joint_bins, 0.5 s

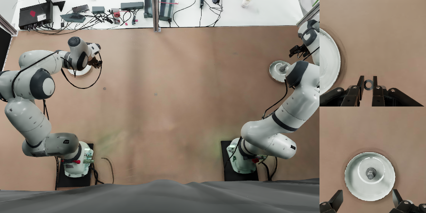R joints -29 34 -7 -85 5 119 -39, 581 -931 185, 0 0 -100, 1 -100 0, 87. L joints 3 22 -11 -125 8 155 -4, 595 443 86, 14 -3 -99, -17 -99 1, 18. Camera -143 -3 1309, 33 0 -95, -2 -100 -1

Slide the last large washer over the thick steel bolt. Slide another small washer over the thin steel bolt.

128 128 128 128 128 128 128 254 140 132 134 137 123 124 135 0
